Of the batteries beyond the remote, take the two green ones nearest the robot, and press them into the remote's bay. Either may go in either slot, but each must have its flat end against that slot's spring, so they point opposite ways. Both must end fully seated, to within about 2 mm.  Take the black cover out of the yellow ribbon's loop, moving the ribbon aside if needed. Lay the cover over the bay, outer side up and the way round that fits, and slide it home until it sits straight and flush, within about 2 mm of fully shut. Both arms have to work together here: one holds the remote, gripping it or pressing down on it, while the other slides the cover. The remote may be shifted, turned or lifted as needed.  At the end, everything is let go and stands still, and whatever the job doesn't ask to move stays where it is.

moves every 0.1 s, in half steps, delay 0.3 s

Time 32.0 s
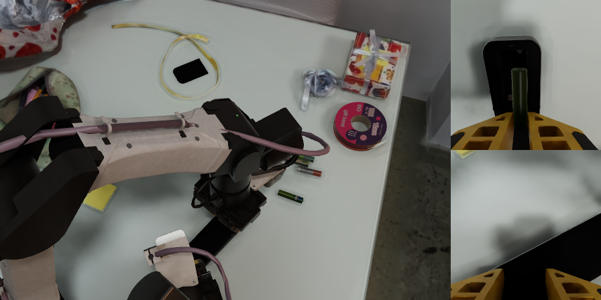C560 R485704312473567569593499538030 L506698330500600498574499433009

R506510495
R505510493 L501504506
R505510493 L505506510498498502492
R506510495 L505506510
R506510495 L503502508
R505510493 L501498506
R505510493 L498496504
R505510493 L500496504
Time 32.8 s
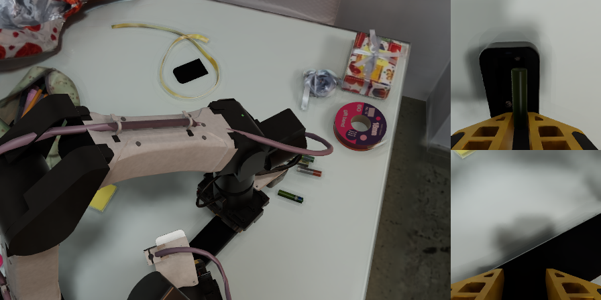C560 R485704312473567569593499538030 L507699331499600498574499433009

R506510495 L500496504
R506510495 L500496504
R505510493
R505510493
R505510493
R505510493
R506510495
R506510495
R505510493 L498498504
R505510493 L498498504502500500492
R506510495 L498502502
R505510493 L498506500500500502492
R505510493 L496510498
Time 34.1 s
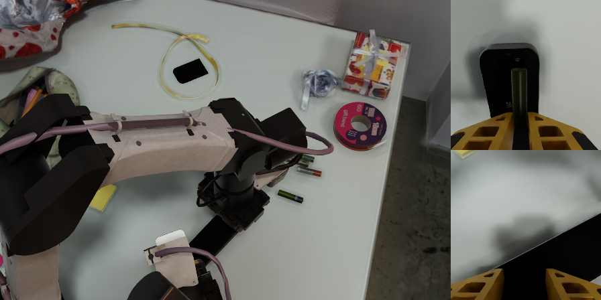C560 R485704312473567569593499538030 L508699331500600498574499433009

R505510493 L496512496498500504492
R505510493 L493514495499500506492
R505510493 L493518495497500506492
R506510495 L496518496497500506492
R505510493 L496516496
R505510493 L498512496
R506510495 L500508498
R506510495 L498508498
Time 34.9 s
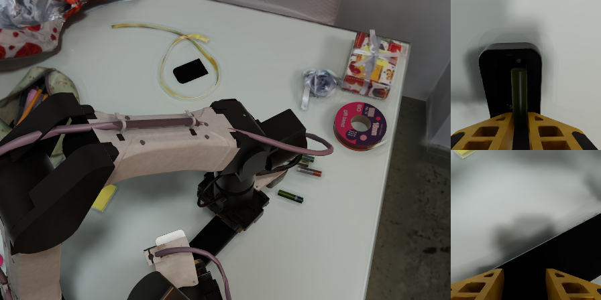C560 R485704312473567569593499538030 L507701331498600497574499433009

R505510493 L500508498
R505510493 L500506498
R505510493 L500504498
R506510495
R505510493
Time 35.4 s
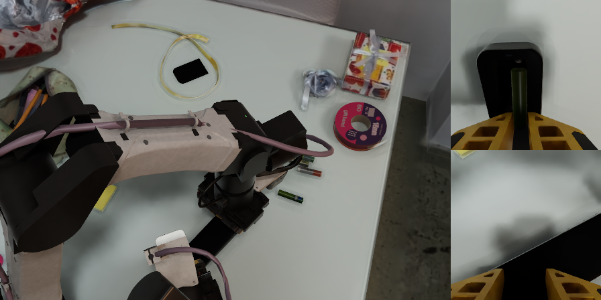C560 R485704312473567569593499538030 L507702331497600496574500433009

R505510493
R505510493
R506510495
R506510495
R505510493
R505510493 L502500504502500498492
R505510493 L505500508504500498492
R505510493 L505500510506500497492
R505510493 L509500513506500495492
R506510495 L507500513506500495492
R505510493 L507500511506500497492
R505510493 L507502511506500497492
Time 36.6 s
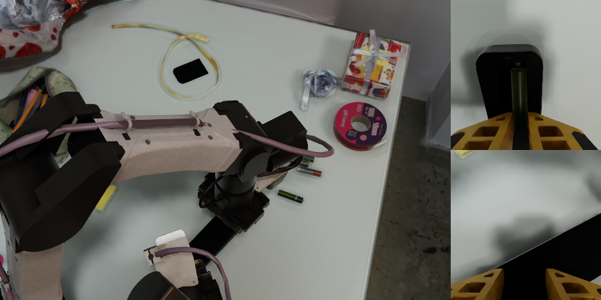C560 R485704312473567569593499538030 L507702331498600497575499433009

R505510493 L507504511506500497492
R505510493 L505506510
R503510494 L503508508504500500492
R503510494 L501510506502500502492
R503508494 L498512504
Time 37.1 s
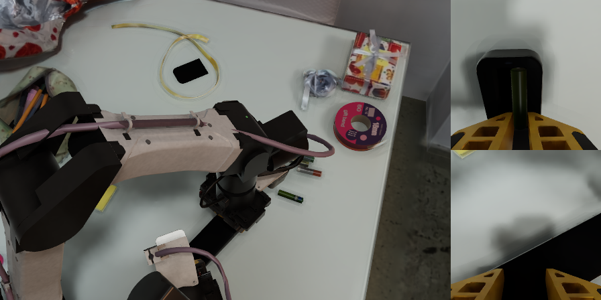C560 R485704313473567569593499537030 L508702331499600497575499433009

R503508494 L500510504502502502492
R501508494 L498508502
R501508494 L498508504
R503508494 L498508504
